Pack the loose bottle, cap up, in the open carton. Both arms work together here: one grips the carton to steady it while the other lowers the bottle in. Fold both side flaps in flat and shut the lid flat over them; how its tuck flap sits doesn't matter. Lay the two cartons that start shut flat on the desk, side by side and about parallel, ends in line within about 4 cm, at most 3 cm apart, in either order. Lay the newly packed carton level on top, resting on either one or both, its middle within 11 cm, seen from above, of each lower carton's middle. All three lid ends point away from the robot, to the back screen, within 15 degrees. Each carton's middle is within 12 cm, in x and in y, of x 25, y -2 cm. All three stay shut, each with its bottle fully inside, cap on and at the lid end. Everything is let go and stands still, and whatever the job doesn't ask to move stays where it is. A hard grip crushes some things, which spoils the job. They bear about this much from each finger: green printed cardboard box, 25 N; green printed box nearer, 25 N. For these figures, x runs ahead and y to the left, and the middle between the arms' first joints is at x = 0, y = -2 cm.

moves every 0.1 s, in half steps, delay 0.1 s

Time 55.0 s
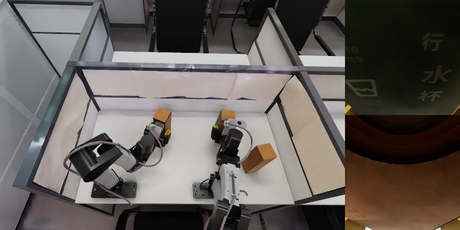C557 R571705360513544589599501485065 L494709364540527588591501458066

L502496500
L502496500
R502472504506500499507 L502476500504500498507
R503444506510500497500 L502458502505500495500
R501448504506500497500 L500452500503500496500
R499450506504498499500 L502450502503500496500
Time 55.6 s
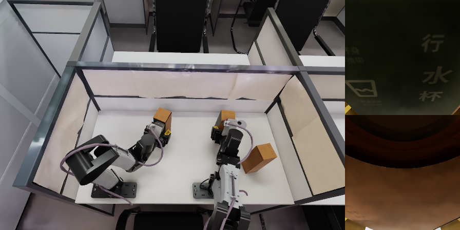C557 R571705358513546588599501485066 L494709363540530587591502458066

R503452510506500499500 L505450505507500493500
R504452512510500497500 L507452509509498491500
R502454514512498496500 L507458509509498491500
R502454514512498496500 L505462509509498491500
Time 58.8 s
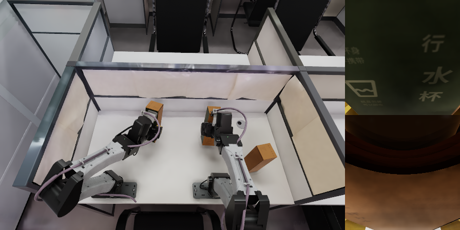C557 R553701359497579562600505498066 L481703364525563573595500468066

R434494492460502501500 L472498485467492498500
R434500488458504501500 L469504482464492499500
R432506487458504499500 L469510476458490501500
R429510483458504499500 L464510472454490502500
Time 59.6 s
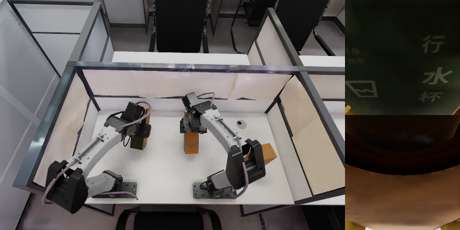C557 R528703354498599515600501502066 L466703356510591540598498482066

R444516473466506502500 L479510475466494500500
R437516464460504501500 L471512465458494503500
R448518470466502500500 L476514469464494503500
R443524465462502501500 L476512471464494503500
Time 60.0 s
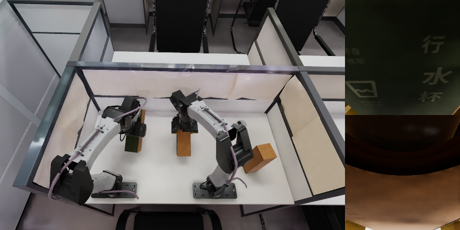C557 R518706353498600500600502501065 L460703353505597525599498488066

R440522457455504498500 L471510463458494503500
R447520462462502499500 L476512469462494503500
R442524457458504499500 L476512469462494501500
R445522453457506497500 L475508463460494501500
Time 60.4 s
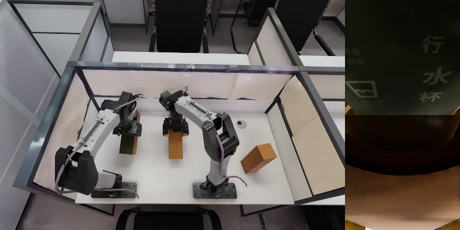C557 R508710350500598481600500501065 L455702350501600507600500493066

R448522456460504499500 L475508465462494501500
R456526453464506499500 L480508466464496501500
R466522456467506498500 L484508468467496498500
R473522459469506496500 L486508468467496498500
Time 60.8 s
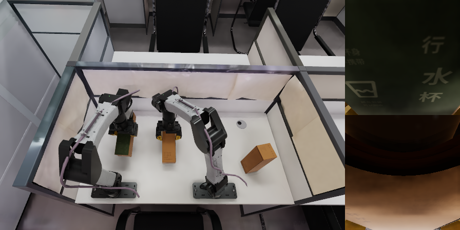C557 R502714347500595470600500501065 L451702347498600495600501496066

R479518460471504496500 L490508469471496498500
R483516462473504495500 L492508471473496497500
R485510464475504497500 L494508471475498497500
R490510467479504497500 L494506471475496497500
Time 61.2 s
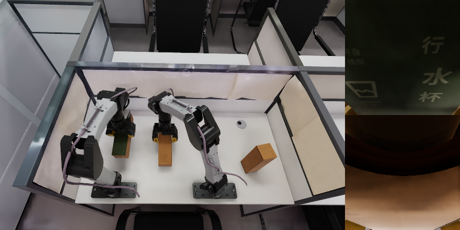C557 R498717346501593463600499500065 L448702346498599488600502497066

R496512468484504498500 L494504469475496497500
R498514470486504498500 L492500469475496497500
R498518472486504498500 L492500469475496497500
R504516467483502496500 L496504472479498497500
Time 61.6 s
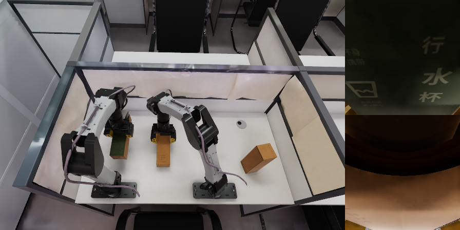C557 R496718346499593463600501500065 L446700345498599483600502499066

R508514465481502494500 L501508476482498498500
R507514463481502494500 L503508475484498498500
R507514463481502494500 L503508475484498498500
R508514465481502494500 L503508475483498496500
R507514463481502494500 L503508475483498496500
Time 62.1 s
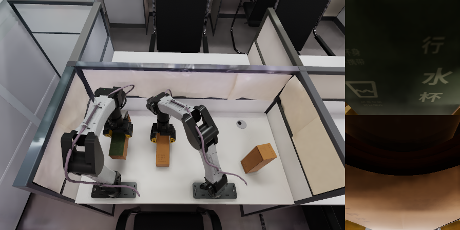C557 R496718346498593462600501499066 L446700344498598481600502499066

R510512466483502494500 L504508481488498498500
R509506475489502495500 L504506485492498497500
R506500487 L502504488494498499500
R503496496 L501504490
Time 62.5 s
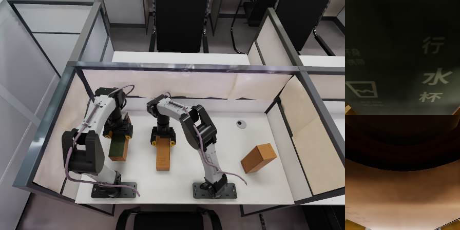C557 R497720342500590456600499499066 L446701342499597477600501499066

R502496500 L499506494
R502496502 L499506494
R502496502 L499504494
R500496502 L499504494
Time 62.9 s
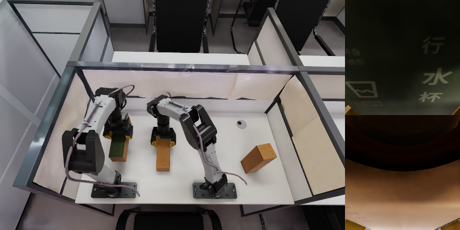C557 R497720342500590456600499498066 L446701342499597476600501499066

L499502496
hold
hold
hold
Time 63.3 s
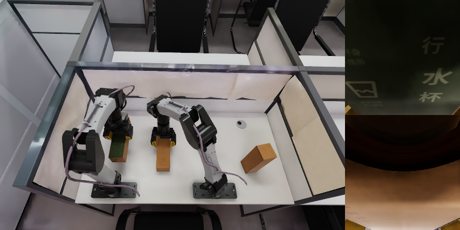C557 R497720341500590456600499498066 L446701342499597476600501500066

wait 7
R500496502500500500518
R498496502500500500518
R497498506502500502510
R495500507
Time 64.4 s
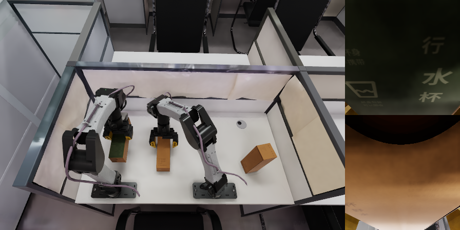C557 R497720341501589454600498498083 L446701342499597476600501500066

R493468511508500503511
R492436517511502507511
R522430513516510496505
R549442508518518484500
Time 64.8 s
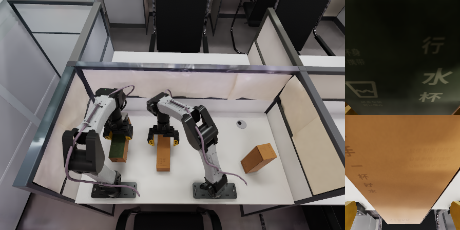C557 R497710341498591459600501496093 L446701342499597476600501500066

R561468502515518476500
R581486502518524467500
R596498498519528461500
R604498497525532456500
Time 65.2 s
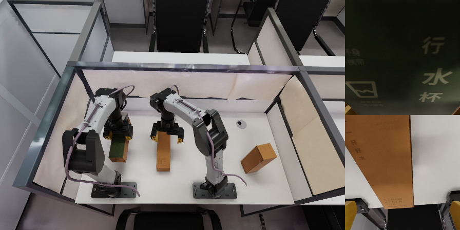C557 R507704340503595468598491484093 L446701342499597476600501500066

R607496498529534456500
R609498498531534456500
R609500498531536458500
R611502498533536457500
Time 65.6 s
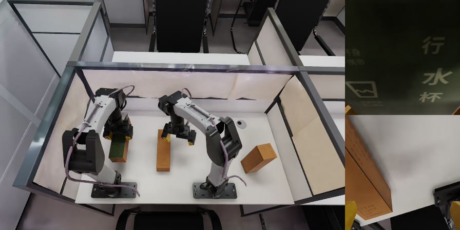C557 R519701338513597479593480468093 L446701342499597476600501500066

R611502498535534457500
R610502496535534457500
R610502496535534457500
R585504501526524466500
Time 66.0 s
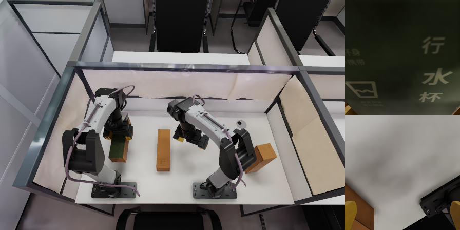C557 R534699335526596492582474449093 L446701342499597476600501500066

R585504501526524466500
R592504496528524464500
R580504496522520469500
R582500495524522467500
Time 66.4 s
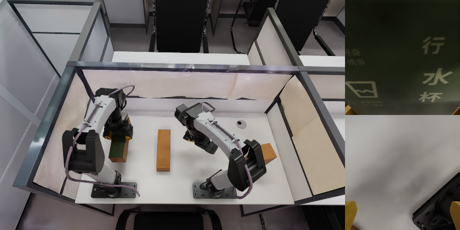C557 R545698333536593501571474435093 L446701342499597476600501500066

R592500492526524464500
R580502492522520467500
R584496491524520467500
R591496486525524462500
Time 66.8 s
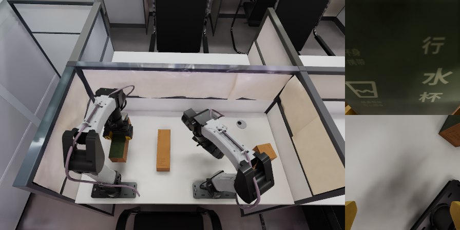C557 R555698330546589508560476424093 L446701342499597476600501500066

R575498490520520467500
R577496490524520465500
R587496485525524460500
R598492475531528458500
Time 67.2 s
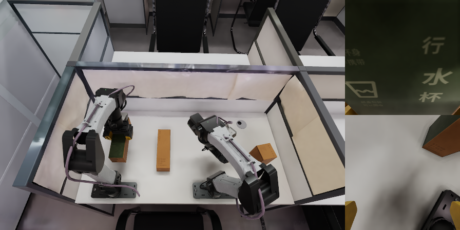C557 R566697327556582513548480414093 L446701341499597476600501500066

R600488475533530455500
R592486476533528455500
R582486479527526456500
R567486485521520461500
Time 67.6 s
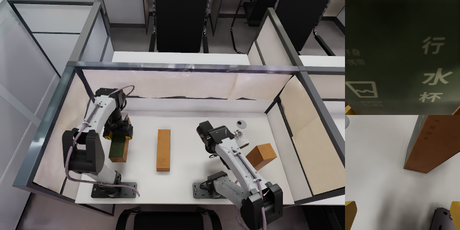C557 R576696322568572516533489406093 L446701341499597476600501500066

R557486487518516465500
R549488486514514468500
R543488486510512470500
R537490489509512473500
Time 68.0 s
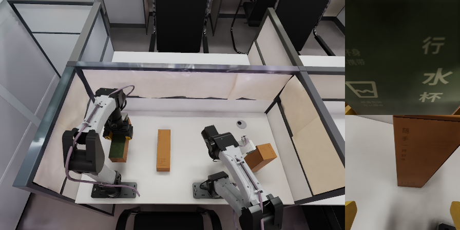C557 R583695319576563517524498403093 L446701341499597476600501500066

R533492492507510473500
R529494492505508475500
R529494492505508475500
R531492492505508473500
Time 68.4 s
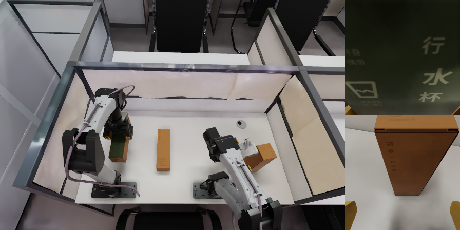C557 R585694318580558517520501402093 L446701341499597476600501500066

R529492492503506473500
R524494495499504478500
R518494498497502480500
R514496500496502482500
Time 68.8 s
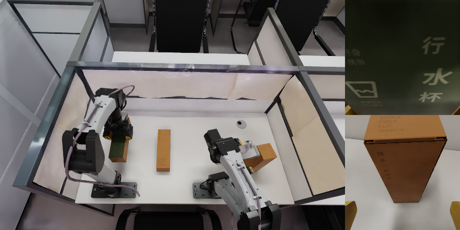C557 R587694317583554517518503402093 L446701341499597476600501500066

R514496498496500484500
R512498498494500485500
R510498501494500487500
R506498501495500491500
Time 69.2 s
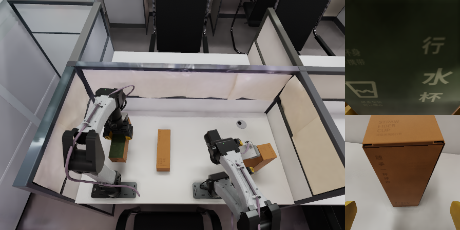C557 R588694317585550516518501402093 L446701341499597476600501500066

R504498501
hold
hold
hold
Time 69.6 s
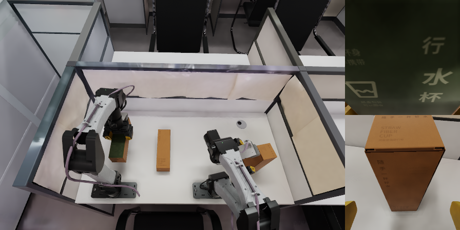C557 R589693318586548515518500402093 L446701341499597476600501500066

hold
R506512499
R514524500500498498500
R520528497498494496500
R524526497491492493500
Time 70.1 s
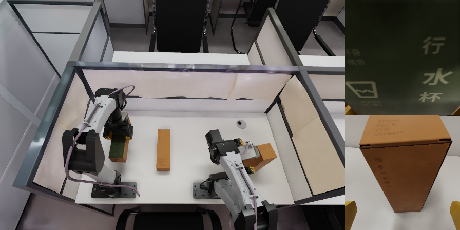C557 R591697319586548517515507401093 L446701341499597475600501500066

R524524497485490492500
R524526495481490490500
R522522497481490490500
R522520499481490492500
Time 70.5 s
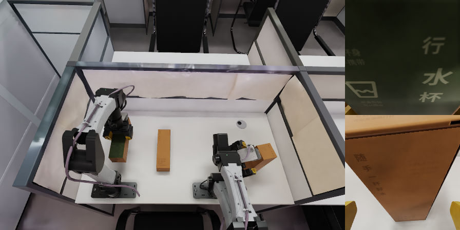C557 R596702319589543517516507402093 L446701341499597475600501500066

R522518501483490492500
R521520503483488494500
R519522506483488496500
R517520510484486498500
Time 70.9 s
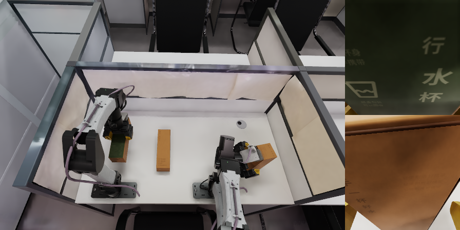C557 R601704319592537516515505401093 L446701341499597475600501500066

R507516509486486502495
R499512510488486504495
R496508513493488505492
R496504513499490504492
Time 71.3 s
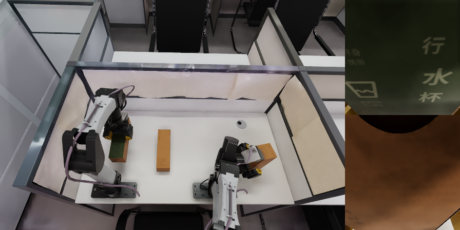C557 R602705318592537515517499401084 L446701341499597475600501500066

R496504513501490504492
R495504511501492504492
R495504509501494504492
R497502506502496504492
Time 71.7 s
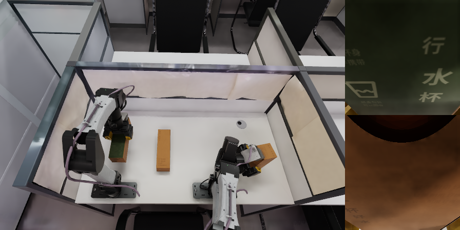C557 R601705320591539518520499402072 L446701341499597475600501500066

R497500504502498502492
R498498502502498502492
R500498502500500500494
hold
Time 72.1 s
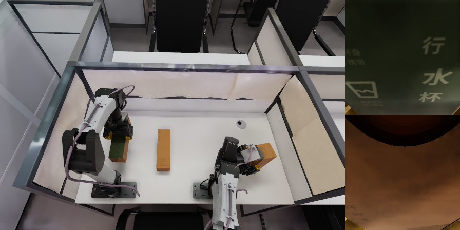C557 R601706320590539519521500402065 L446701341499597475600501500066

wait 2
R500478502502500500507
R501458506506500499500
R501454504504500499500
R502450502504502498500
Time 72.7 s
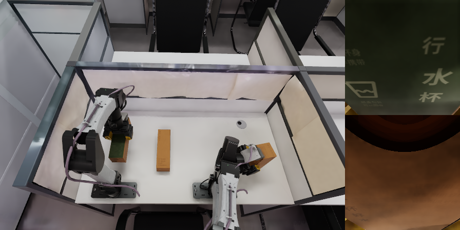C557 R600705319589542519522497403065 L446701341499597475600501500066

R504454503507504495500
R506456503509504493500
R506458503511504493500
R506460503511504493500
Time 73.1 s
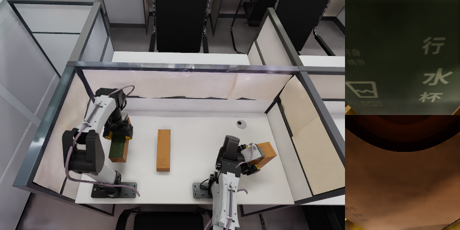C557 R600705320588543519523496403065 L446701341499597475600501500066

R506458503511506493500
R508458501511506491500
R508464499509506491500
R505478495505506493500
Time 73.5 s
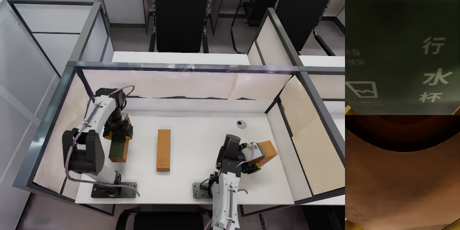C557 R601701320589541520522499403065 L446701341499597475600501500066

R504484498503504496500
R504488498
R502496498
hold
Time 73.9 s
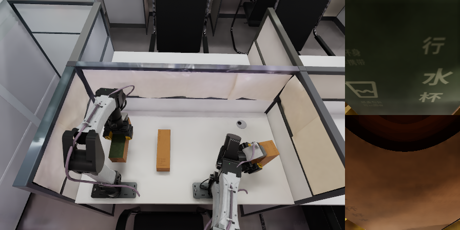C557 R601699320590539519521499402065 L446701341499597475600501500066

hold
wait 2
R491502511495492505500
R484504520489486509500
R474502530482476516500
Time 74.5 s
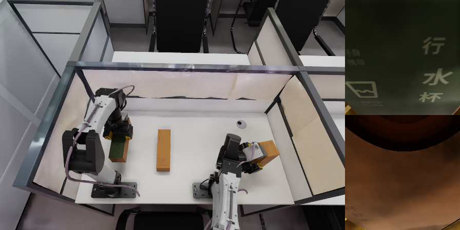C557 R601699320590540519522498402065 L446701341499597475600501500066

R464502537479470523500
R455502540478466529500
R449504543478464531500
R445508541478464533500
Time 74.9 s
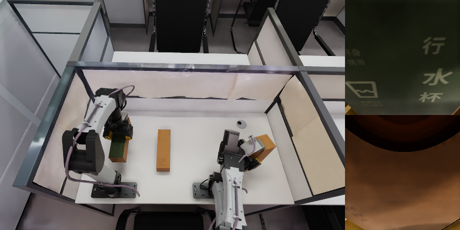C557 R595697324581553525537487408065 L446701341499597475600501500066

R441510540476464535500
R438514536474466536500
R434514537474466536500
R429518531475466538500
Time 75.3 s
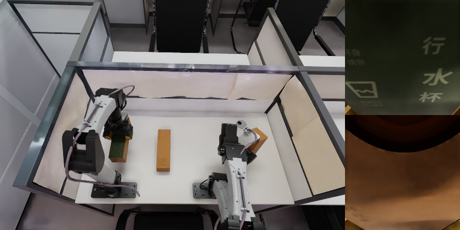C557 R588696329567568529554482418065 L446701341499597475600501500066

R427520528473468538500
R424524524473468538500
R422526522471468538500
R418528519469468538500
